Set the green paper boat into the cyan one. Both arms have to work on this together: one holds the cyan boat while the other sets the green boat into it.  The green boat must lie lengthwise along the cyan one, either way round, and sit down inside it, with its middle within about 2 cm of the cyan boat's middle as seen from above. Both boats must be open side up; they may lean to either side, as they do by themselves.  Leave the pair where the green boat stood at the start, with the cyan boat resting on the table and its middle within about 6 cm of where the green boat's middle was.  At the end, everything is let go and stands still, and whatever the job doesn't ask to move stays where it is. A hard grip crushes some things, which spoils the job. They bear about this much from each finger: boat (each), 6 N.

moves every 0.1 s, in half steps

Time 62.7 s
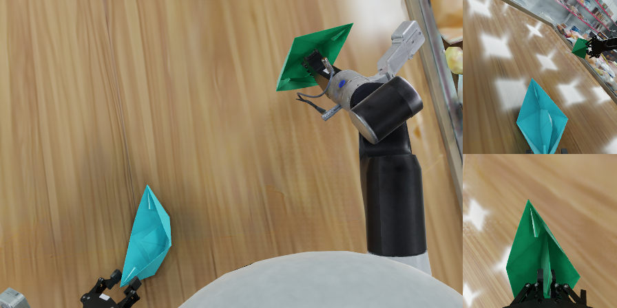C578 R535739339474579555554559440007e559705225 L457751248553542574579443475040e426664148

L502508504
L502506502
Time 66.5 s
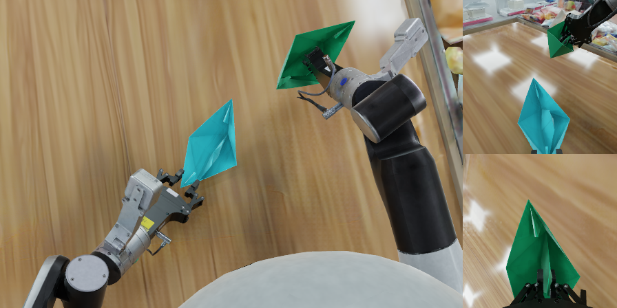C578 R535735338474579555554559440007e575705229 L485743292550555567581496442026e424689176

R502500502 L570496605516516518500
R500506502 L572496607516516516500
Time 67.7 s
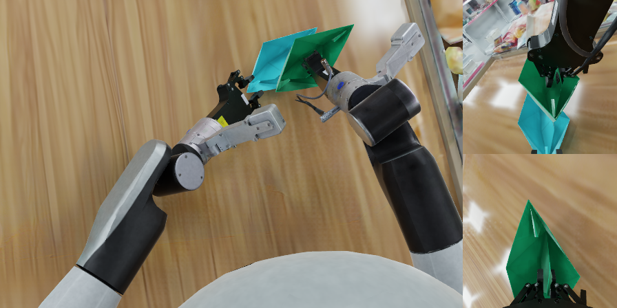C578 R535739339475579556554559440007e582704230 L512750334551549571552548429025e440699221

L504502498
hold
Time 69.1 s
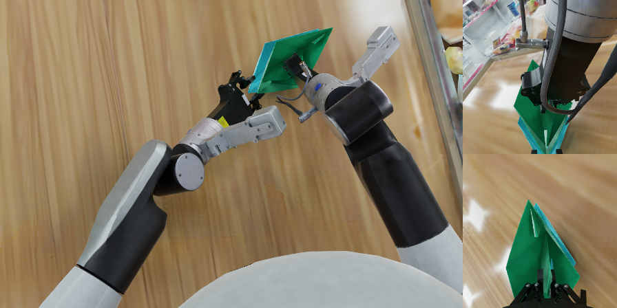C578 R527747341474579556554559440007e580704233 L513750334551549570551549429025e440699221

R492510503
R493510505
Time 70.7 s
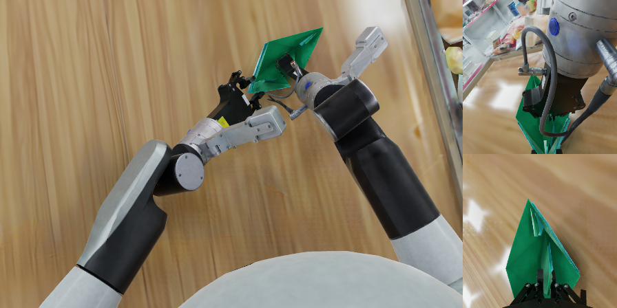C578 R524753343475579556554559440007e579704236 L513750334551549570551549429025e440699221

R496504502
R496500502e507498505
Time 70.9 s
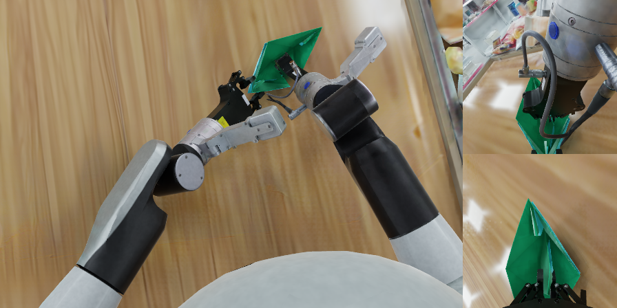C578 R524754344475579556554559440007e579704237 L513750334551549570551549429025e440699221

Re508498503
hold
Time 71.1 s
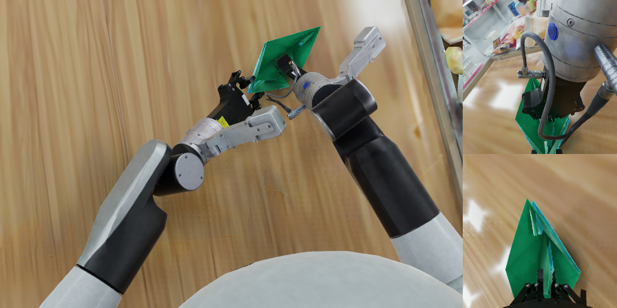C578 R524754344475579556554559440007e580703237 L513750334551549570551549429025e440699221

hold
hold
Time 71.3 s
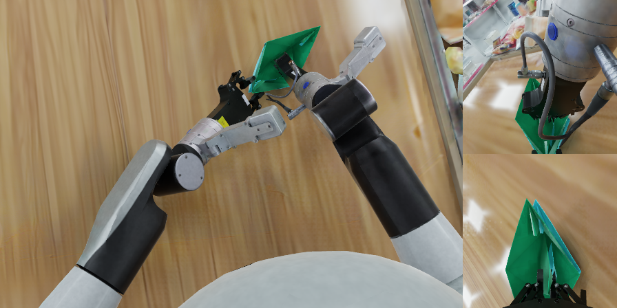C578 R524754344475579556554559440007e580703237 L513750334551549570551549429024e440699221

hold
R498498500500500502521
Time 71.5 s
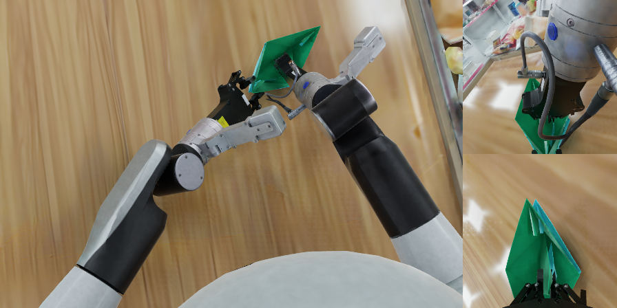C578 R524754344474579556554559440010e580703237 L513750334551549570551549429024e440699221

R496496502500500502521
R494496503500500500515 L500500500500500500516
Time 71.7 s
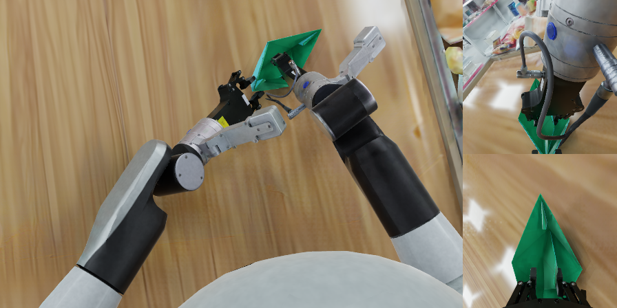C578 R524753344474579556554560440026e580703237 L513750334551549570551549429026e440699221

R493494505 L500500500500500500516
R494496501 L500500500500500500511
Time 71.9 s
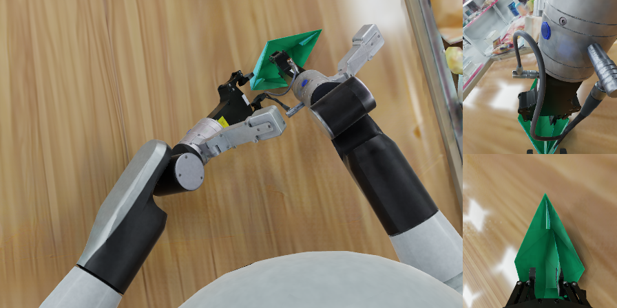C578 R523753344474579556554560440027e579703238 L513750334551549570551549429038e440699221

R494498501
R496500500 L488484482
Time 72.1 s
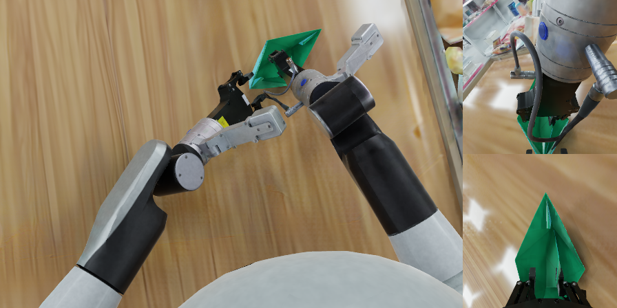C578 R522752345474579556554560440028e579703238 L513749333552549570551549429039e439699220

R498500500 L474470465
R493496505 L458456449
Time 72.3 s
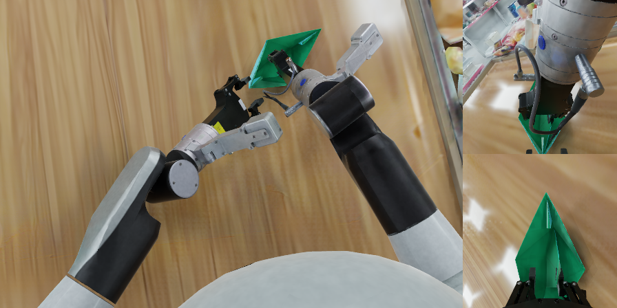C578 R522752345474579556554560440028e579703238 L510745329552549570551549429039e435699216

R489490509 L452446442
R486488512 L460440449
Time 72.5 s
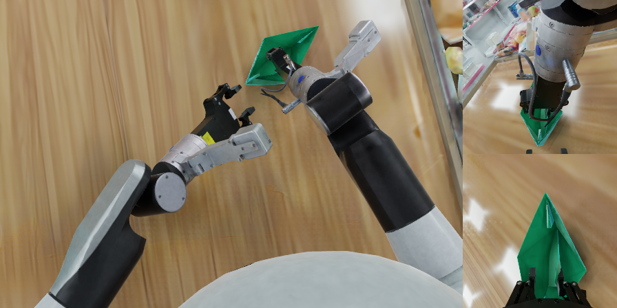C578 R521751346474579556554560440028e578703240 L506740324552549570551548429039e430698211

R486490514e500496520 L467440460
R486492514e499494522 L480464480
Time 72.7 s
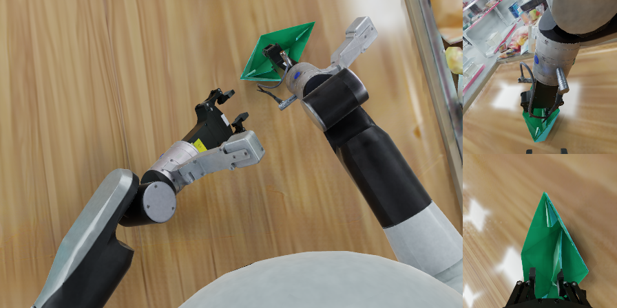C578 R519750347474579556554560440028e577703242 L503734320552549570551549429039e427697208

R488494517 L491490493
R488498515
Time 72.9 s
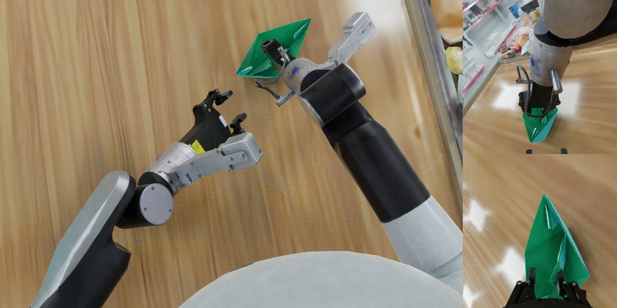C578 R519750349474579556554560440028e577702243 L503734320552549570551549429039e426696207

R486498514
R492484503
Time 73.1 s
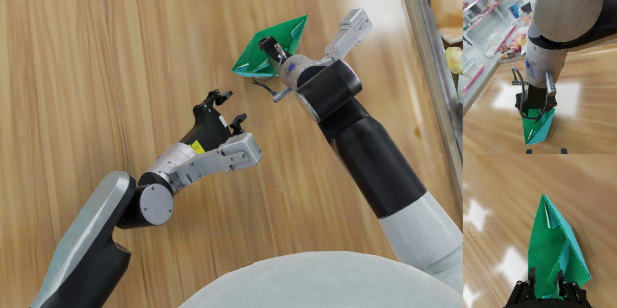C578 R518749350474579555554559440028e576702245 L503734320552549570551549429039e426696207

R499470494
R506444485
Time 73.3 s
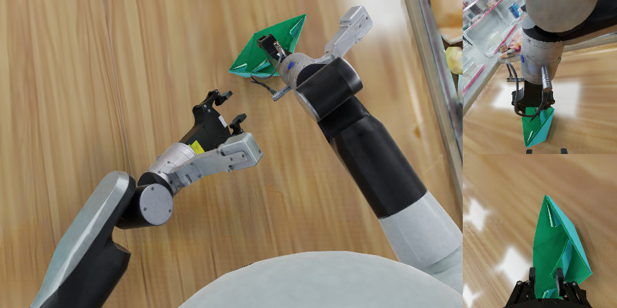C578 R517745349474579555554559440028e576702245 L503734320552549570551549429039e426696207

R513426479
R513410479
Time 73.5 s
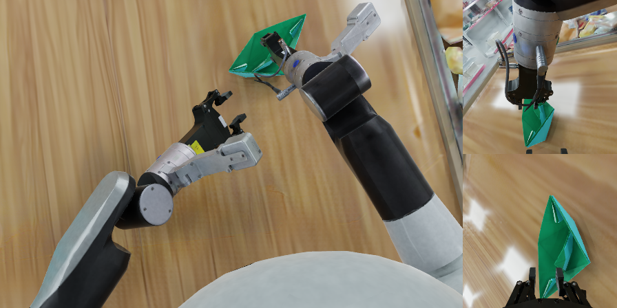C578 R519738347474579555554559440028e577702244 L503734320552549570551549429039e426696207

R511406479
R505442489
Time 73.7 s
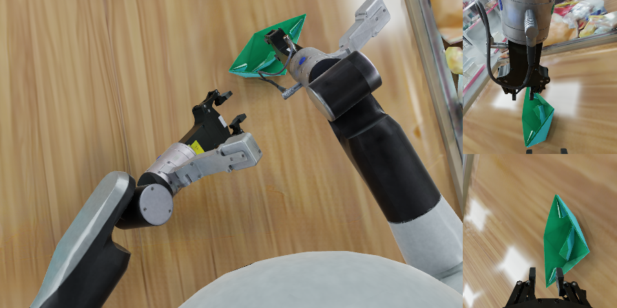C578 R520730345474579555554559440028e578702244 L503734320552549570551549429039e426696207

R502478500e511496505
Re512498503
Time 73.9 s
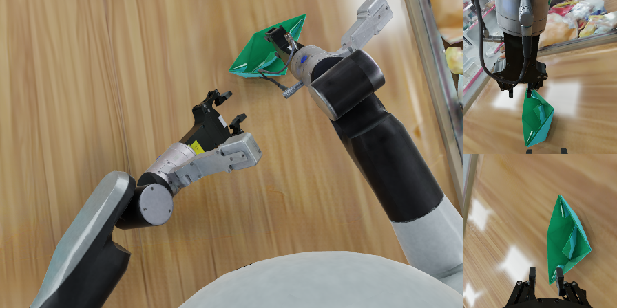C578 R520728345474579555554560440028e578702245 L503734320552549570551549429039e426696207

hold
hold
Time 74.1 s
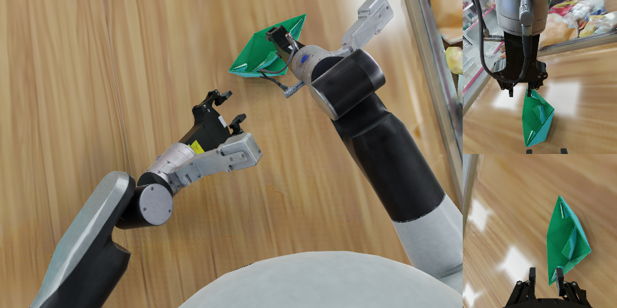C578 R520728345474579556554559440028e579702245 L503734320551549570551549429039e426696207

hold
hold
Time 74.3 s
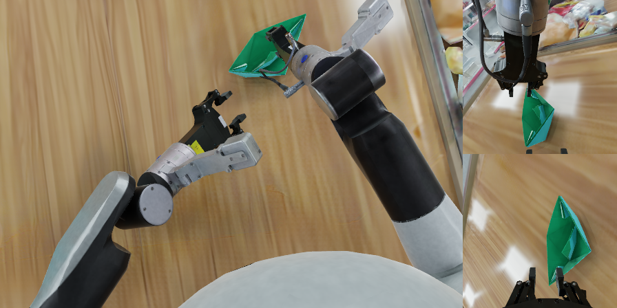C578 R520728345474579556554559440028e579702245 L503734320551549570551549429039e426696207

hold
hold
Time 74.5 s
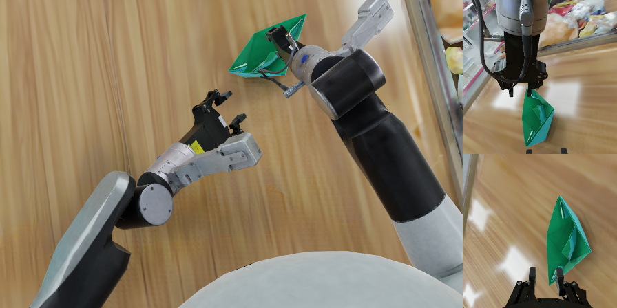C578 R520728345474579555554559440028e579702245 L503734320551549570551549429039e426696207

hold
hold
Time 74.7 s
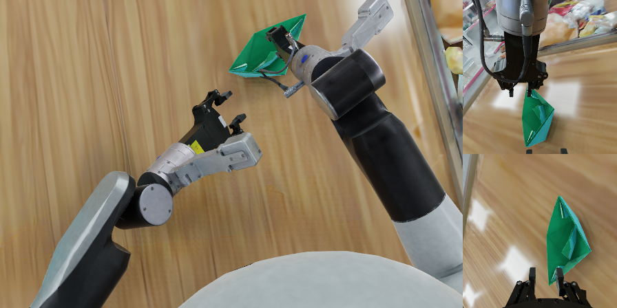C578 R520728345474579555554559440028e579702245 L503734320551549570551549429039e426696207

hold
hold
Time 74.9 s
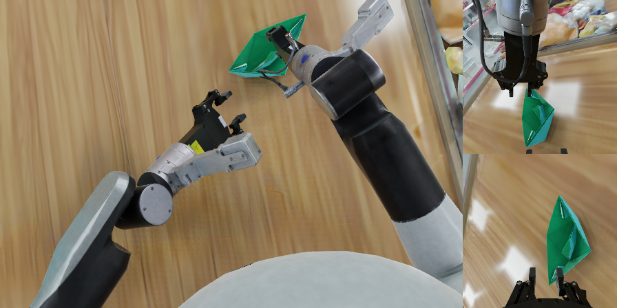C578 R520728345474579555554559440028e579702245 L503734320551549570551549429039e426696207

hold
hold
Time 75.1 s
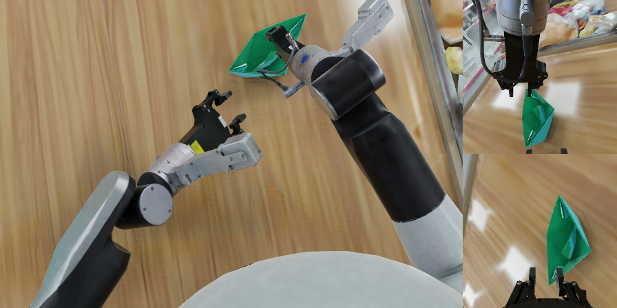C578 R520728345474579555554559440028e579702245 L503734320551549570551549429039e426696207

done
